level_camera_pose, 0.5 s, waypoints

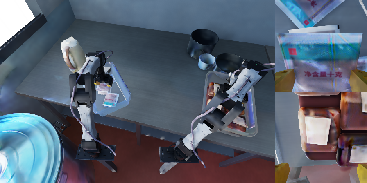R 466 692 412, 5 100 4, 95 -3 -32, 83. L -237 809 603, -1 100 0, 98 1 -20, 65. Camera 890, -1 83 56, 100 1 0
R617673353505600504595497468083 L441702401499600500598501480065

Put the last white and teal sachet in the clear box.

R617673353505600505595497468083 L440713402500600502598500479094
